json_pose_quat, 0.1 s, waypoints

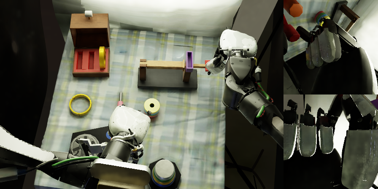R 557 -200 110, 33 66 -67, -89 45 0, 0, tips 43 84 63, 45 58 67, 27 75 4, 41 71 -10, 53 70 -27. L 320 -2 62, -3 -23 -97, 99 -14 0, 19, tips 20 -94 80, 19 -48 81, 19 -74 17, 37 -73 8, 51 -74 -6. Camera 11 -50 1016, 43 4 -90, 8 -100 0
{"right": {"position": [0.557, -0.200, 0.110], "rotation": [0.345, -0.481, 0.777, 0.212], "gripper": 0.000, "thumb": [0.043, 0.084, 0.063], "index": [0.045, 0.058, 0.067], "middle": [0.027, 0.075, 0.004], "ring": [0.041, 0.071, -0.010], "little": [0.053, 0.070, -0.027]}, "left": {"position": [0.320, -0.002, 0.062], "rotation": [0.077, 0.751, 0.650, -0.087], "gripper": 0.019, "thumb": [0.020, -0.094, 0.080], "index": [0.019, -0.048, 0.081], "middle": [0.019, -0.074, 0.017], "ring": [0.037, -0.073, 0.008], "little": [0.051, -0.074, -0.006]}}

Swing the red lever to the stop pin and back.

{"right": {"position": [0.558, -0.200, 0.110], "rotation": [0.350, -0.480, 0.776, 0.212], "index": [0.045, 0.059, 0.067]}, "left": {"position": [0.305, -0.002, 0.062], "rotation": [0.079, 0.775, 0.621, -0.092], "gripper": 0.000}}
